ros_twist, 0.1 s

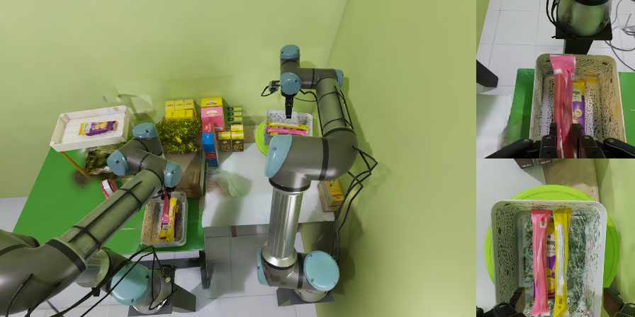R 701 -325 237, -3 -14 -99, 97 -23 0, 87. L 326 242 180, -32 -1 -95, -3 100 0, 20. Camera -135 -48 1098, 56 -1 -83, -6 -100 -2

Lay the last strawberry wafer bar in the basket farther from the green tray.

right_twist: {linear: {x: 0.000, y: 0.000, z: 0.000}, angular: {x: 0.00, y: 0.00, z: 0.00}}
right_gripper: {position: 0.087}
left_twist: {linear: {x: -0.012, y: 0.013, z: -0.001}, angular: {x: 0.00, y: -0.01, z: -0.04}}
left_gripper: {position: 0.021}
